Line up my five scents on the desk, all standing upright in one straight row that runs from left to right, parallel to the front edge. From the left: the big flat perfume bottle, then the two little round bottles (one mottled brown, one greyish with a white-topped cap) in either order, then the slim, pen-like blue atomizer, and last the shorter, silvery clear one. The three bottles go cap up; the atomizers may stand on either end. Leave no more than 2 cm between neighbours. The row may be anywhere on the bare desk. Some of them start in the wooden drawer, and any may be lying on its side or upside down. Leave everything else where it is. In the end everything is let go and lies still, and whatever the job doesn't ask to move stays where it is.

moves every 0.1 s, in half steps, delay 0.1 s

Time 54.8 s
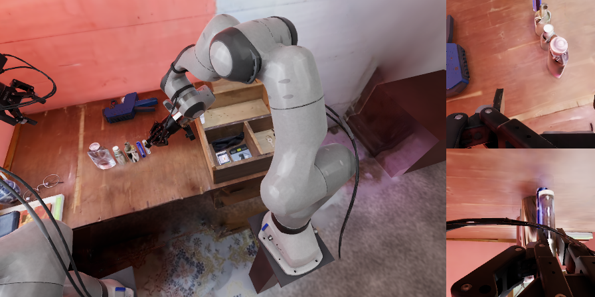C552 R419698406422553467539500408014e518571374 L346646398558580515505514401088e349575276

hold
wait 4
R500510500
R500520500497500500490
R500524500
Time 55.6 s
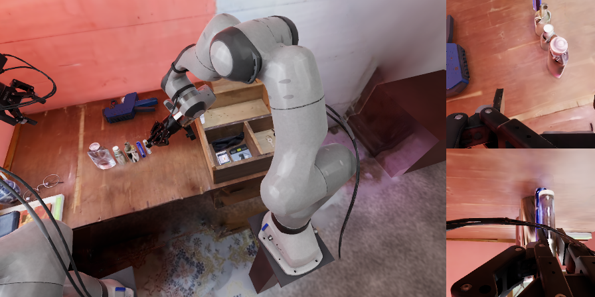C552 R420699406422553466539499408014e518571374 L346646398558580515505514401088e349575276

R497516503
R497506503
R497506500
R499508499500502500525
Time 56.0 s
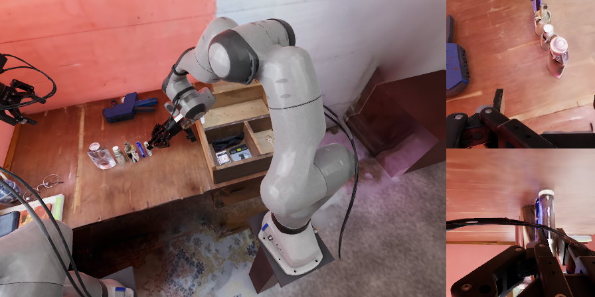C552 R420702406422553466540498408014e518573375 L346646398558580515505514401088e349575276

R499506501500502500525
R499502501501500501525
R499502501501500501516
R499502501500500500508
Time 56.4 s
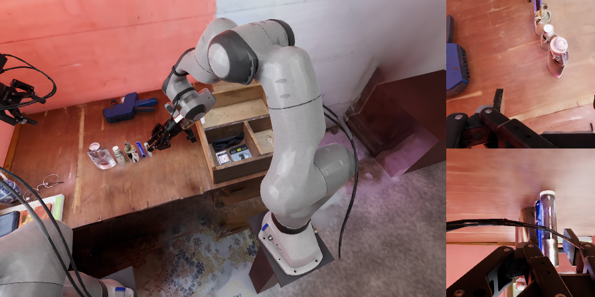C552 R420702406422553466540499408035e517573375 L346646398558580515505514401088e349575276

hold
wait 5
R501468499
R503438500
R510414501
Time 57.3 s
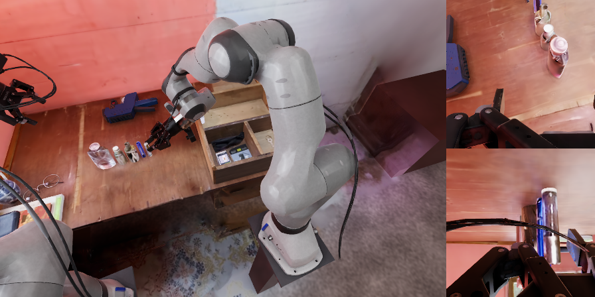C552 R420699407422553466539499408039e518572374 L346646398558580515505514401088e349575276

R515420498
R534430504509500478500
R549430512518500457500
R554418512523500445500
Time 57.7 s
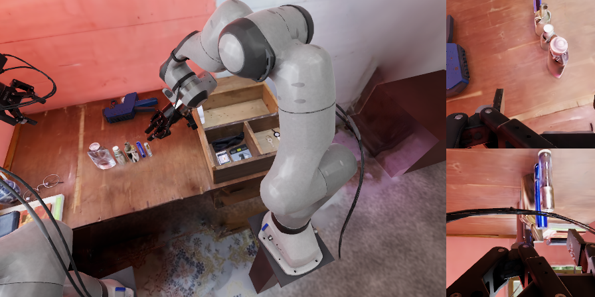C552 R426681410431566471539500408039e525560362 L346646398558580515505514401088e349575276

R558422507522500447500
R570438518522500447500
R568434521523500445500
R537458507511500467500
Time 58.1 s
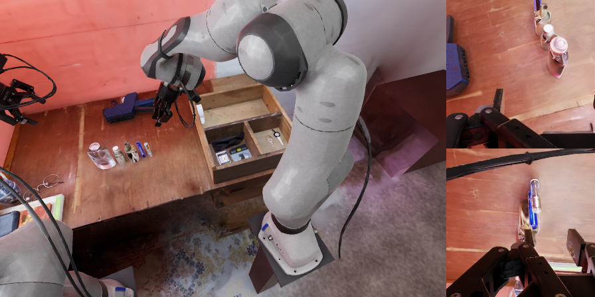C552 R436668412457589482539501408039e531551348 L346646398558580515505514401088e349575276

R511488499502502489500
R503514503
R501506501
R500494494
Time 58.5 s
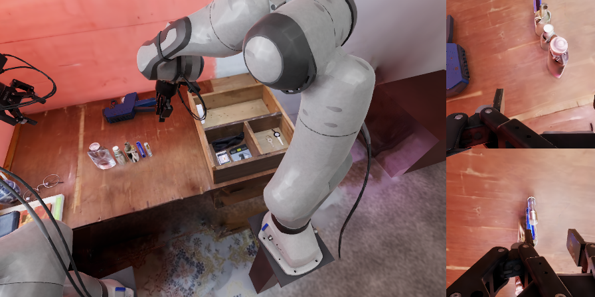C552 R439665413466593486539500408039e533550344 L346646398558580515505514401088e349575276

R501496496
hold
hold
hold
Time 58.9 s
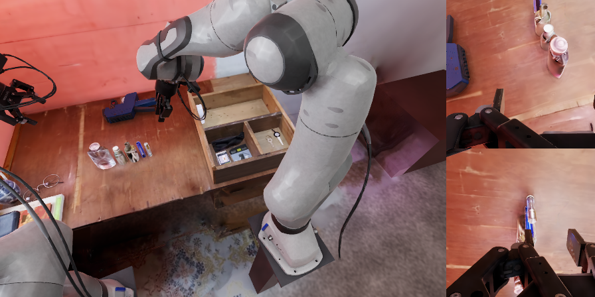C552 R439664413466593485539500408039e533550344 L346646398558580515505514401088e349575276

hold
hold
hold
hold
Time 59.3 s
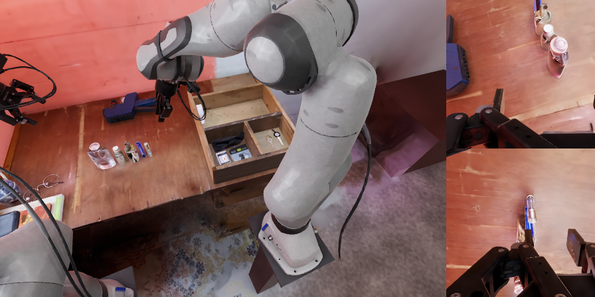C552 R439664413466593485539500408039e533550344 L346646398558580515505514401088e349575276

hold
hold
hold
hold
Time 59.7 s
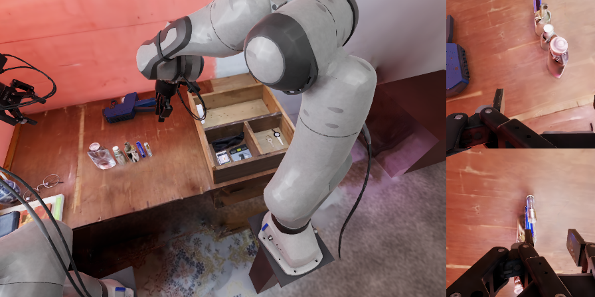C552 R439664413466593485539500408039e533550344 L346646398558580515505514401088e349575276

hold
hold
hold
hold
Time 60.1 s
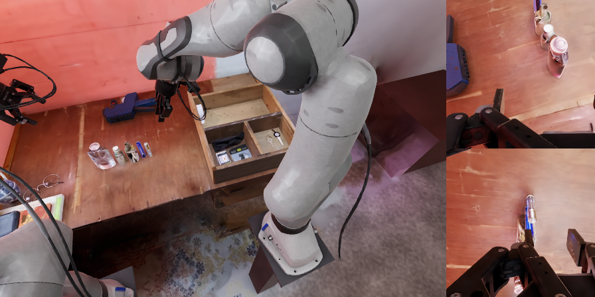C552 R439664413466593485539500408039e533550344 L346646398558580515505514401088e349575276

done
